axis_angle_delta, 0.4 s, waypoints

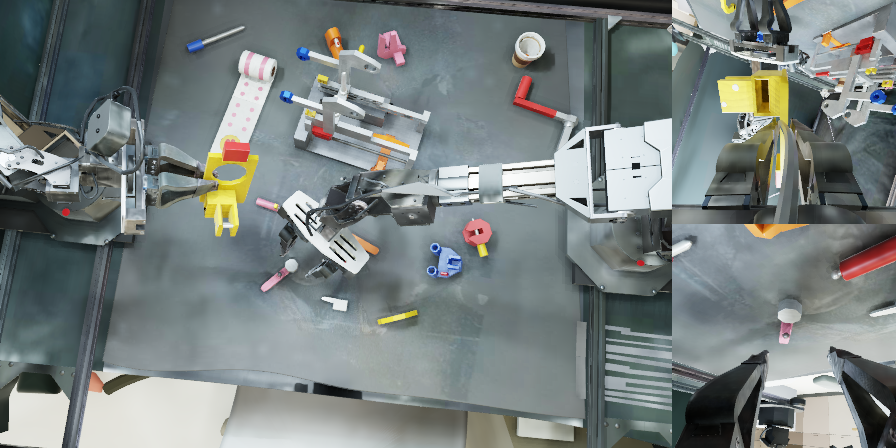R -105 89 63, -34 39 -86, -61 -78 -11, 46. L -28 201 253, 14 -92 -36, 92 26 -30, 7. Camera -196 22 919, 19 1 -98, 9 -100 1

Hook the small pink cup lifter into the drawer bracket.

right position: 0.2 0.1 -1.2; rotation: -0.24 0.54 -0.81 7.9; gripper: 4.6
left position: -0.2 -0.1 -0.5; rotation: 0.73 -0.65 -0.20 1.2; gripper: 0.0
